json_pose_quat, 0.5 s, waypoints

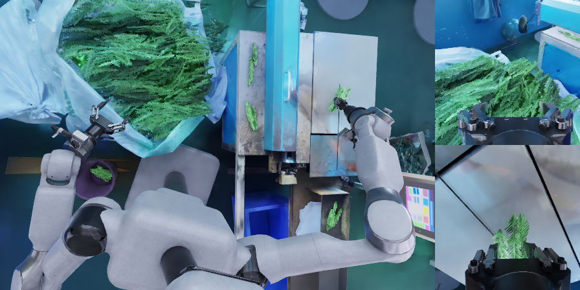R 642 -519 808, 49 -9 -86, 19 98 0, 43. L 297 329 768, 77 -20 -60, -27 -96 -3, 88. Camera 278 97 1717, 1 -18 -98, 33 -93 18
{"right": {"position": [0.642, -0.519, 0.808], "rotation": [0.259, 0.092, 0.961, -0.022], "gripper": 0.043}, "left": {"position": [0.297, 0.329, 0.768], "rotation": [0.050, 0.885, -0.128, 0.445], "gripper": 0.088}}

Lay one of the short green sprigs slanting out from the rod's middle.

{"right": {"position": [0.570, -0.646, 0.803], "rotation": [0.252, 0.216, 0.942, -0.057], "gripper": 0.000}}
